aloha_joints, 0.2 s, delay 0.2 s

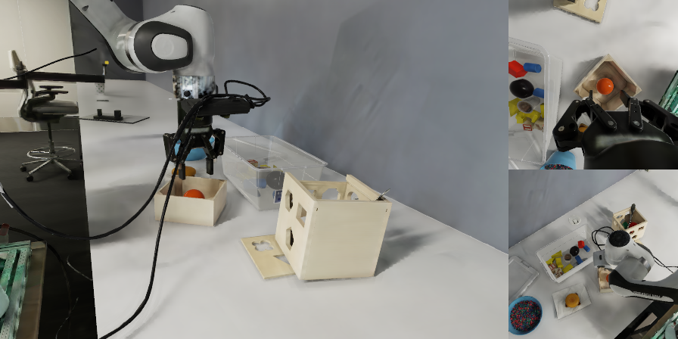R joints -4 -12 17 -145 2 135 -88, 435 93 94, 1 -2 -100, -98 -18 0, 66. Camera 208 -636 356, 44 85 -31, 90 -44 5
[-0.063, -0.207, 0.289, -2.535, 0.031, 2.361, -1.539, 0.75]

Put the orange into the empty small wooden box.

[-0.047, -0.344, 0.257, -2.463, 0.089, 2.149, -1.596, 0.75]
